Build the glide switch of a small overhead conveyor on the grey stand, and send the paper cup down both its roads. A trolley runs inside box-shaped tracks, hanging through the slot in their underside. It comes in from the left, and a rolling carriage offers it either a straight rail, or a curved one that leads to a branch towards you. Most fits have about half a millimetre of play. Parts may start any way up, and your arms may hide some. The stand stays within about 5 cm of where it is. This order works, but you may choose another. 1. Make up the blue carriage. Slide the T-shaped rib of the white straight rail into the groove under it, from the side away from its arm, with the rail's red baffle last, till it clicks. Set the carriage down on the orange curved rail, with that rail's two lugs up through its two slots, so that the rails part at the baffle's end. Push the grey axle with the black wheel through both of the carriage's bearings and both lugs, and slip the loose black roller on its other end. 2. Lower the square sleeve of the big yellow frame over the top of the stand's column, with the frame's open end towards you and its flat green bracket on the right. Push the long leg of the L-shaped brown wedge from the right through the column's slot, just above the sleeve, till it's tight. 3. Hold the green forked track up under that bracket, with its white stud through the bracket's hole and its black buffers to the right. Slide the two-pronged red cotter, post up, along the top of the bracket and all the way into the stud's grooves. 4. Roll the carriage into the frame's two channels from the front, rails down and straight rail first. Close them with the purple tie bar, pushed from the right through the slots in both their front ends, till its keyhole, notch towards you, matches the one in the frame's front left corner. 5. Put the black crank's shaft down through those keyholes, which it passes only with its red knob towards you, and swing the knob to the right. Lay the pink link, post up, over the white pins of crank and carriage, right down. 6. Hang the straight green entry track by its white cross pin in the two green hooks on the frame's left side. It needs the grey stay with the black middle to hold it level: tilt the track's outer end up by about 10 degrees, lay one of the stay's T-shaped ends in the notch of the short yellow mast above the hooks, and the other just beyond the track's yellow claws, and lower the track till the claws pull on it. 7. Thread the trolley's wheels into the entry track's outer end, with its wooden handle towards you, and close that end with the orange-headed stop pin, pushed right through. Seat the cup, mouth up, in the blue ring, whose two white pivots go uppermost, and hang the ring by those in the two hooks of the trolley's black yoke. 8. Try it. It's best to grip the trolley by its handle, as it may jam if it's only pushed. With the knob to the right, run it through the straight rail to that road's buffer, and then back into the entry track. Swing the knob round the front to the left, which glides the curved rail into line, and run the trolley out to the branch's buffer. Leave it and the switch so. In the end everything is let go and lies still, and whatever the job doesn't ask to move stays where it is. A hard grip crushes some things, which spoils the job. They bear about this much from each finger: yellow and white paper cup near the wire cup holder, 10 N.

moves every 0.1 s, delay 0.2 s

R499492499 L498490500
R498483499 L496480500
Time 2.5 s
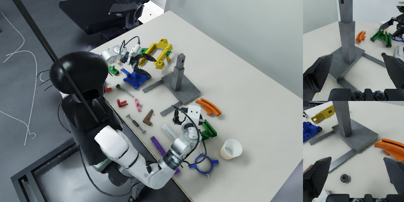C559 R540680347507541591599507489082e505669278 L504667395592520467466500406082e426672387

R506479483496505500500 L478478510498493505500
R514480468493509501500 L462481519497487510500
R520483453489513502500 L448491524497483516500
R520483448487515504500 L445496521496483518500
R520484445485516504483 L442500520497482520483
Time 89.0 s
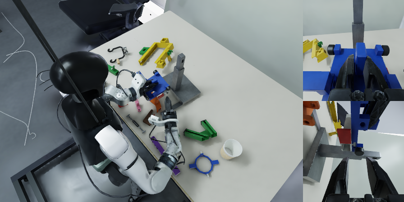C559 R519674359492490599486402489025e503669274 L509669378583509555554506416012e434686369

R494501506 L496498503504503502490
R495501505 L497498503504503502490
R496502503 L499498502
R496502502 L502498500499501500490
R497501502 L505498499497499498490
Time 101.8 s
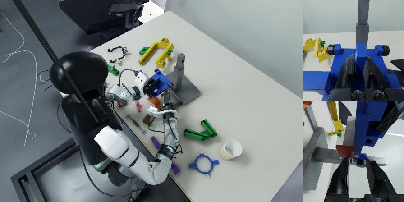C559 R519675369495493600482402492025e505672281 L512669380580511560560502420012e438685368

R494497492501497501500 L501496496
R493496494502497501500 L500497499
R493497493502497501500
R493497491502497501500
R495496491502497501500
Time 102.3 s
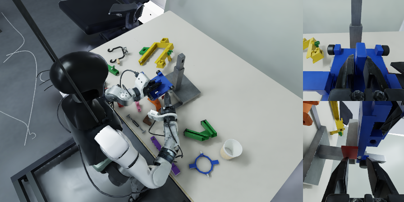C559 R518675364494493600483402492025e504671278 L513668377582510556556500417012e438685367

R497495492502498501500 L499500502
R499496494 L499501502
R501497496 L499501503
R501497498 L499501502
R501498498 L499501502
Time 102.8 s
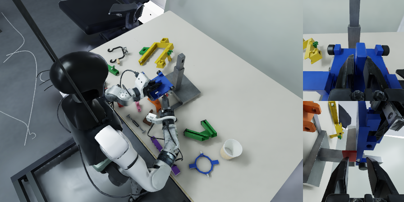C559 R517675362491492599484402490026e503670276 L513668376583510555555499417012e438685368

R501498499
R501498499
R501498499
hold
hold
hold
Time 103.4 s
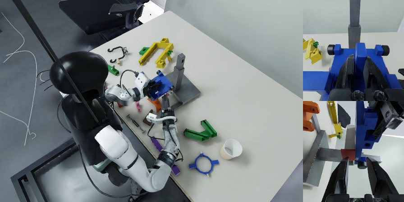C559 R517674361491491599484402490026e503670275 L513668376583509555555500417012e438685368

hold
R501500498
R503500496 L501501501499499501490
R506500493
R508500491
R507501492
R504501495
R501500500
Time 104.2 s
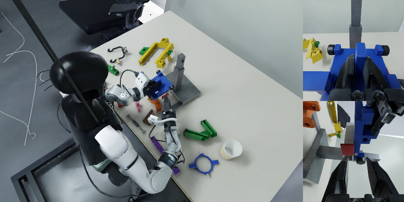C559 R518674359490491599484402490026e504669274 L513668377582510556556500417012e438685367

R500500503500500501500
R499500504
R497501506
R496502506
R495501506
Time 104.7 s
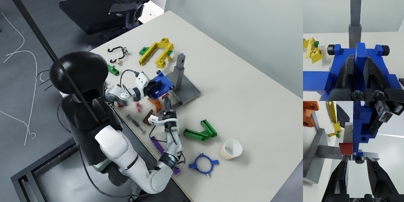C559 R518674359491490599485402489026e504669274 L513668377582510556556500417012e439685367

R496501505
R497502504499500501500
R498502503
R499502502
R499501502
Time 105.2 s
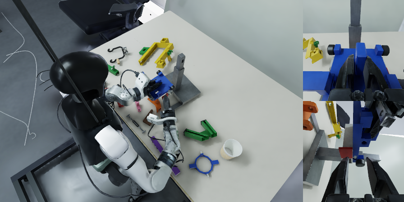C559 R517674361491491599486402489026e503670275 L513668377582510556556500417012e439685367

R499501502
R499501502
hold
hold
hold
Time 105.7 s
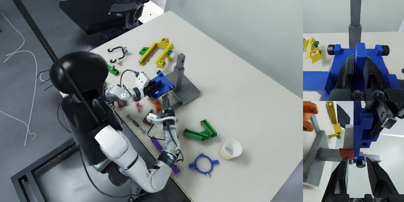C559 R517674361491491599486402490026e504670276 L513668377582510556556500417012e439685367

hold
R500500507
R500500512499500500500
R500501511
R500502509
R499501509 L501500497
R498500510 L501500496
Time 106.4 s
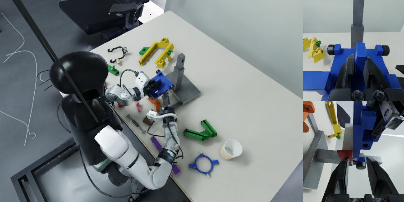C559 R517674365491492599486401491026e504671278 L512668378581511558558500419012e439685367

R497500509 L502500495
R496500508 L502500495500503500490
R495500508 L502500495500503500490
R494500508 L502500494499503500490
R494499506 L503499493499504499490
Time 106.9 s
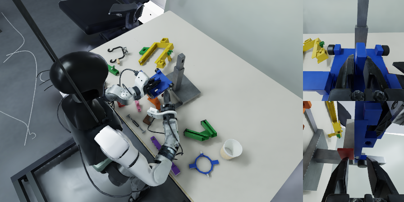C559 R518674368493492599486401491026e505672281 L512668380579510560561502420012e438685368

R494499504500497499500 L503500492499504499490
R494498503500497499475 L504499491498505499490
R494498502501497499475 L504499491498504499490
R493496502502497500488 L503501490499505500490
R492496502502497500500 L503501491498504500490
